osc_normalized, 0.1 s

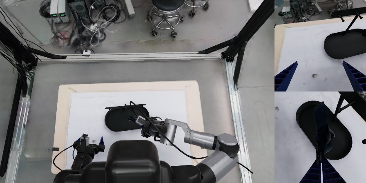R 306 -63 165, 29 50 -81, 87 -49 1, 5. L 239 219 208, 80 -12 -59, -14 -99 1, 103. Camera 75 -47 1469, 32 0 -95, -3 -100 -1

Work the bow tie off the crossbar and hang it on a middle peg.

[0.012, 0.024, -0.014, 0.024, -0.010, 0.025, 1.00, 0.000, 0.000, 0.000, 0.000, 0.000, 0.000, -1.00]
